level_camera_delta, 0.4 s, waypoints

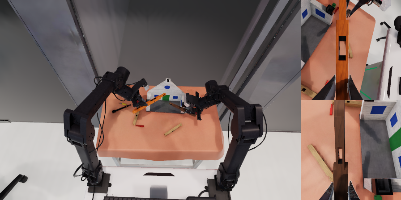R 206 868 524, -67 74 5, 8 1 100, 16. L -28 761 498, 71 70 -7, 28 -37 -89, 16. Camera 991, 0 82 57, 100 0 0

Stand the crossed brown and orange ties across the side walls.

R500500500500500500484 L560545534539531480484
